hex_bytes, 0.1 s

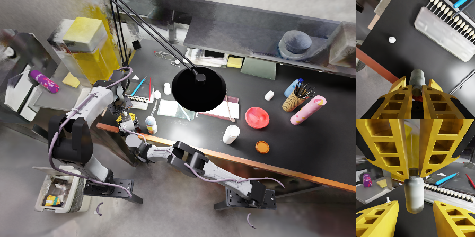R -258 847 448, -35 -7 93, 94 -1 35, 41. L -265 799 462, -11 97 22, 90 1 44, 10. Camera 908, 0 89 46, 100 0 0

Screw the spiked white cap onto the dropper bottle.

7F77FD8258018207FB930800800800800800800F29
